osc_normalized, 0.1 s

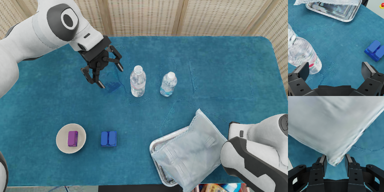R 354 -318 78, -3 0 -100, 99 -16 -3, 30. L 543 170 206, -37 -48 -79, -80 60 0, 85. Camera 227 30 877, 36 2 -93, 9 -100 1

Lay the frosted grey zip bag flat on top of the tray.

[0.000, 0.016, -0.010, 0.004, -0.002, 0.010, 1.00, 0.000, 0.000, 0.000, 0.000, 0.000, 0.000, -1.00]
